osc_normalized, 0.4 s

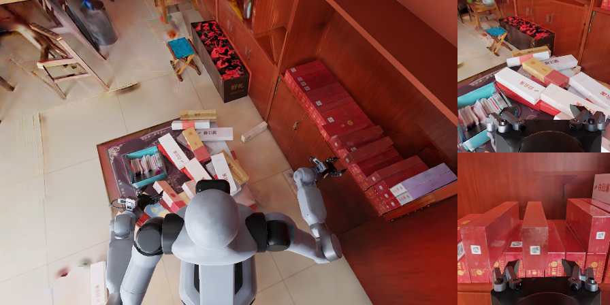R 427 -706 134, 36 -90 -26, -93 -37 0, 70. L 298 322 130, 78 -24 -58, -28 -96 2, 90. Camera -168 -24 1360, 48 -3 -88, -2 -100 2

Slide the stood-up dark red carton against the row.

[0.003, -0.001, 0.000, 0.000, 0.001, 0.003, -0.60, 0.000, 0.000, 0.000, 0.000, 0.000, 0.000, -1.00]
